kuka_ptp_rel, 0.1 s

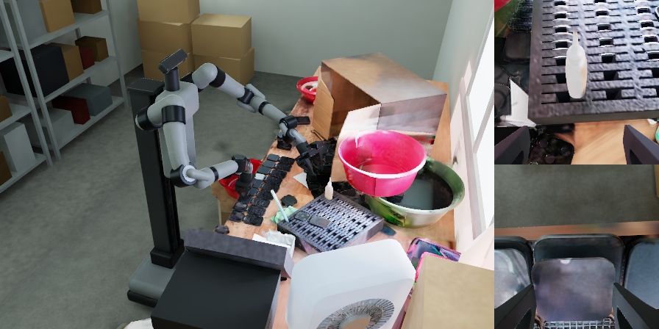R joints -32 32 -69 -110 -59 -21 -80, 295 17 32, -1 0 -100, 3 100 0, 47. L joints -34 40 -38 -96 51 36 1, 592 120 172, 66 -40 -64, -51 -86 0, 59. Camera 829 -1456 1272, -28 78 -56, 94 34 0

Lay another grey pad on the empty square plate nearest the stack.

R: PTP_REL {A1 0.11, A2 -0.12, A3 0.02, A4 0.37, A5 -0.22, A6 -0.14, A7 0.28}
R: GRIP(42.8)
L: GRIP(59.7)
